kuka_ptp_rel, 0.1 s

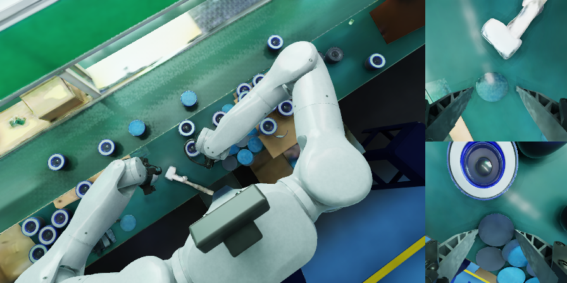R joints -18 -55 -30 -120 132 26 -63, 205 -67 19, -1 -1 -100, 58 -81 1, 65. L joints 41 -28 -4 -114 15 39 -64, 270 210 23, -2 1 -100, -96 27 2, 78. Camera 123 -13 908, 14 -9 -99, -55 -84 -1

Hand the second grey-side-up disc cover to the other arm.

R: PTP_REL {A1 0.26, A2 -0.01, A3 0.18, A4 -0.27, A5 0.17, A6 -0.04, A7 -0.16}
R: GRIP(58.3)
L: PTP_REL {A1 -0.32, A2 0.13, A3 -0.13, A4 -0.28, A5 -0.03, A6 0.07, A7 -0.20}
L: GRIP(82.5)
